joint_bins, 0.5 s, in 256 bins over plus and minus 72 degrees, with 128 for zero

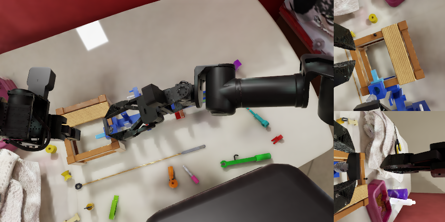R joints -50 -34 88 -95 -45 -2 20, 348 149 224, 3 95 -32, 100 -4 -3, 49. L joints -81 62 -90 -103 146 66 64, 354 260 239, 0 0 -100, -34 -94 0, 21. Camera 168 29 942, 23 -8 -97, -33 -94 0

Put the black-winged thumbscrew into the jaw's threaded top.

132 134 128 142 132 116 133 17 128 128 128 128 128 128 128 53
